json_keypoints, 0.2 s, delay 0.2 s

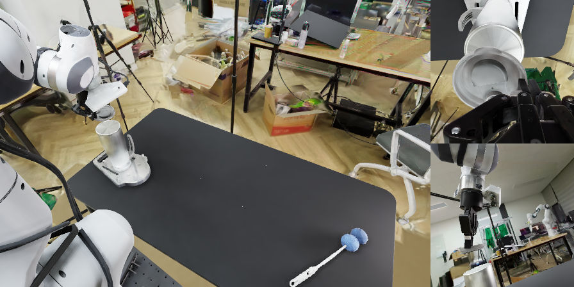R 358 513 337, -1 31 -95, -100 -4 0, 4. Camera 41 -272 901, 58 42 -70, 59 -81 0
{"arm": {"points": [359.0, 475.8, 451.6, 369.6, 513.4, 337.5, 345.9, 512.4, 337.4]}}

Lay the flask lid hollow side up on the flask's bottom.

{"arm": {"points": [358.9, 478.4, 446.5, 367.4, 515.3, 332.2, 347.4, 514.5, 332.2]}}
